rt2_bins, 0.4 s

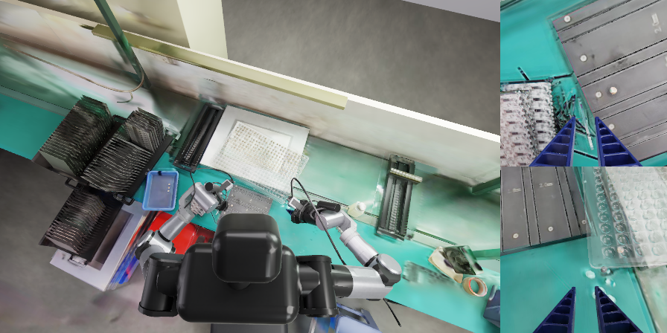R 317 -214 57, 36 57 -74, 85 -53 1, 22. L 342 117 66, 21 -20 -96, -68 -73 1, 23. Camera 20 -39 1330, 38 1 -93, 1 -100 -1

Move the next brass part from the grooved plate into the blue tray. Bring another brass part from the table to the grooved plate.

0 138 121 112 132 127 123 199 124 109 120 128 128 124 197
